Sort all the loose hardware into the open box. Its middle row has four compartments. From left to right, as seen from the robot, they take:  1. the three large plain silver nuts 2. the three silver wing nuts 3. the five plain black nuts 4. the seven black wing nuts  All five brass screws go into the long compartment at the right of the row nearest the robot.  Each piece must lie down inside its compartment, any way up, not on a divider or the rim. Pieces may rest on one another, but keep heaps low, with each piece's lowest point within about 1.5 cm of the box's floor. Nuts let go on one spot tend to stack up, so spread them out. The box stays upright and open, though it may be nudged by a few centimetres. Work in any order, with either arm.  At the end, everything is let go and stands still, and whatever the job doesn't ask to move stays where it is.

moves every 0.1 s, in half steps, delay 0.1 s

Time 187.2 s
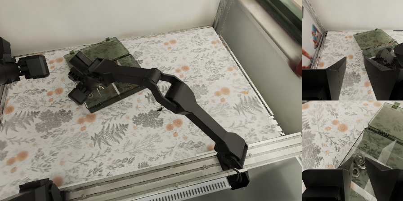C558 R429666375444576532548499588019 L403608353484567573598500521035

R500504498500500500514
R500506498500500500511
R500502500500500500510
R500502500500500500495
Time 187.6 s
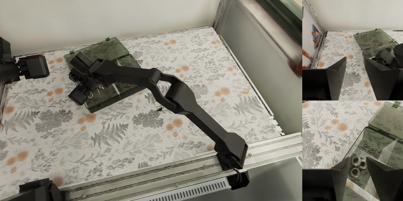C558 R429667375444576532548499588029 L403608353484567573598500521035

R500500500
hold
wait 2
R513474497
R524450491
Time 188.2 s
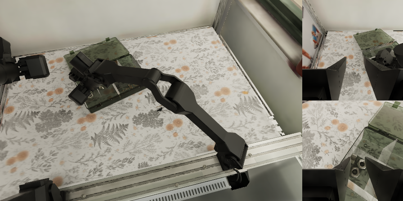C558 R429666374444576532548499588029 L403608353484567573598500521035

R549440500499494496500
R567446510500486490500
R580450519499482487500
R578450517499480487500
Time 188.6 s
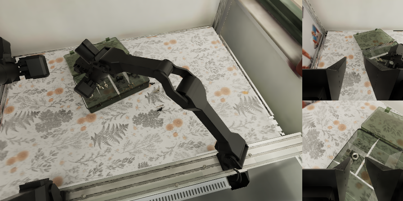C558 R439655376445579528543498590029 L403608353484567573598500521035

R577450513498480489500
R577450515498480489500
R545470510499488494500
R514488503
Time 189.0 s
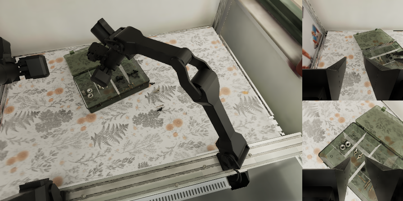C558 R454645379447583519531497595029 L403608353484567573598500521035

R498502498
hold
hold
hold
